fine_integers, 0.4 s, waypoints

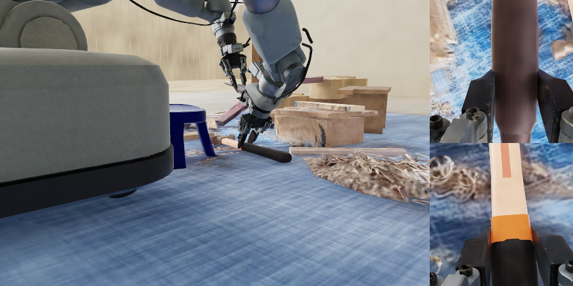R 420 -32 18, 13 57 -81, 98 -21 1, 29. L 544 101 173, -6 -44 -90, -89 43 -15, 26. Camera -425 -827 245, 66 72 -19, 74 -68 0
42026,-3171,1829,-20810,-16854,-6760,2881,54374,10093,17276,14555,-24033,5098,2591

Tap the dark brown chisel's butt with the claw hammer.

41576,-3412,1314,-20822,-16889,-6563,0,54316,10029,17276,14510,-23916,5055,0
